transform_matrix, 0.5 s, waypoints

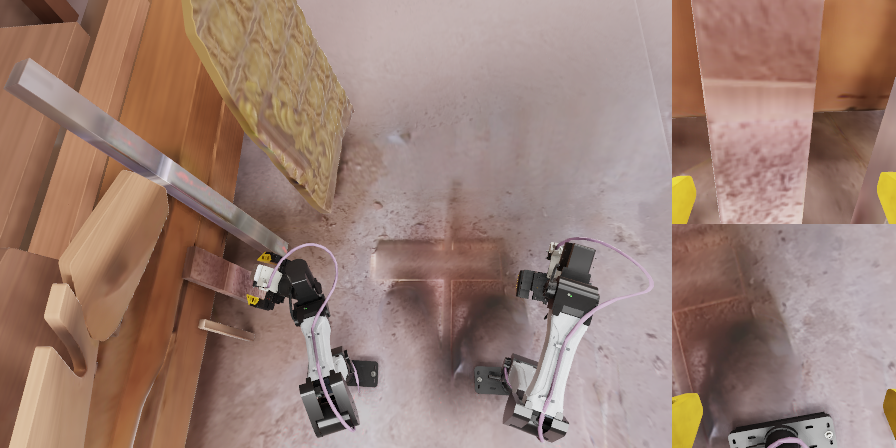R 190 -282 263, 32 -5 -95, -17 -99 -1, 94. L 216 449 209, 25 94 -22, 96 -22 14, 94. Camera -120 0 1420, 37 18 -91, 7 -98 -17
right matrix: 0.932 -0.172 0.319 0.190 -0.165 -0.985 -0.050 -0.282 0.323 -0.006 -0.946 0.263; gripper: 0.094
left matrix: -0.080 0.965 0.250 0.216 0.243 -0.224 0.944 0.449 0.967 0.136 -0.217 0.209; gripper: 0.094

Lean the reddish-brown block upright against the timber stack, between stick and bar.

right matrix: 0.931 -0.172 0.320 0.190 -0.165 -0.985 -0.051 -0.282 0.324 -0.006 -0.946 0.263
left matrix: -0.077 0.963 0.258 0.214 0.249 -0.232 0.940 0.445 0.965 0.137 -0.222 0.206
